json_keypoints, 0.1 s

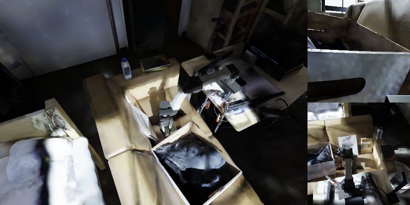R 543 74 -165, 36 93 1, 93 -36 5, 29. Camera 853 442 877, -29 -51 -81, -87 49 0
{"arm": {"points": [500.0, -38.6, -166.2, 519.9, 82.2, -166.7, 565.5, 64.8, -164.2]}}

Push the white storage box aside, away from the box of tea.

{"arm": {"points": [492.7, -27.2, -188.4, 507.7, 94.4, -188.8, 554.8, 78.5, -189.7]}}
